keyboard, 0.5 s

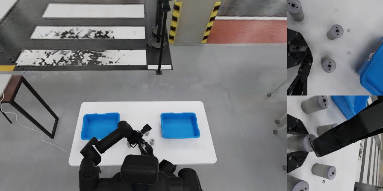R 9 1419 482, -38 47 80, 90 0 43, 35. L 14 1366 490, 26 94 23, 66 0 -75, 11. Camera 1458, 1 83 56, 100 -1 0

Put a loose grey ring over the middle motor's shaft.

R> x7 L> a3 f8 x5
